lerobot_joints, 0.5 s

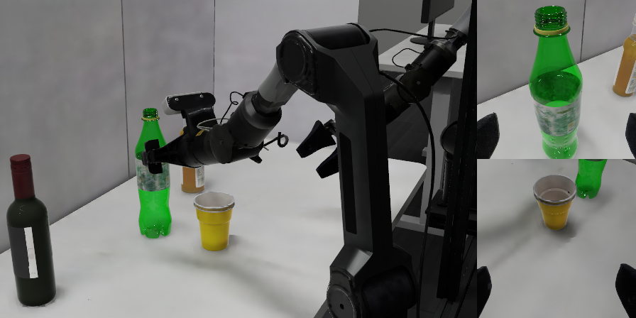R joints 45 69 -21 22 -10 -22, 234 -97 154, 62 55 -55, 67 -75 0, 99. L joints -31 101 -53 -2 -23 4, 432 66 185, 81 -46 -37, -50 -86 -3, 98. Camera -173 978 575, 44 -83 -35, -89 -46 0
{"right_j1.pos": 45.4, "right_j2.pos": 69.4, "right_j3.pos": -20.9, "right_j4.pos": 22.2, "right_j5.pos": -9.6, "right_j6.pos": -22.4, "right_grip.pos": 99, "left_j1.pos": -31.3, "left_j2.pos": 100.6, "left_j3.pos": -52.7, "left_j4.pos": -1.9, "left_j5.pos": -23.1, "left_j6.pos": 4.4, "left_grip.pos": 99}

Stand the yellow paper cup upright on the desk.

{"done": true}
